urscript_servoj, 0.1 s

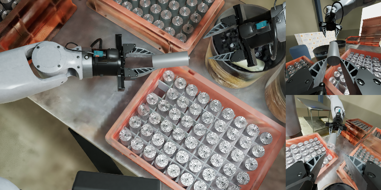R joints 35 -39 -55 -80 75 -30 72, 418 -156 304, -12 80 -59, 92 31 24, 48. L joints 11 -30 17 -109 -67 -16 -23, 384 -24 252, 20 -97 -16, -98 -19 -8, 32. Camera 69 -32 999, 29 3 -96, 11 -99 0
servoj([0.6111, -0.6797, -0.9547, -1.4028, 1.3029, -0.5166, 1.2508]) # right
rq_move(99) # right
servoj([0.1965, -0.5236, 0.2897, -1.9063, -1.1612, -0.2866, -0.3994]) # left
rq_move(151) # left

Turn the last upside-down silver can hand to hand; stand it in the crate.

rq_move(100) # right
servoj([0.2623, -0.4886, 0.2899, -1.9175, -1.2304, -0.3912, -0.3824]) # left
rq_move(191) # left
